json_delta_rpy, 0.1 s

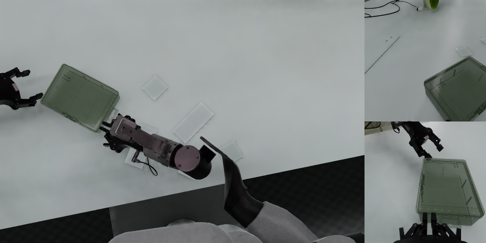R 349 117 49, 54 73 -41, 80 -60 0, 7. L 490 279 57, 27 -76 -59, -95 -32 -1, 61. Camera 144 -29 1109, 17 -4 -99, -21 -98 0

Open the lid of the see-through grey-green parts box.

{"right": {"position": {"x": 0.2, "y": -0.3, "z": -0.6}, "grip": 0.10}, "left": {"position": {"x": 0.7, "y": 0.9, "z": -0.1}, "rotation": {"roll": 0.2, "pitch": -0.1, "yaw": 0.5}, "grip": 0.87}}
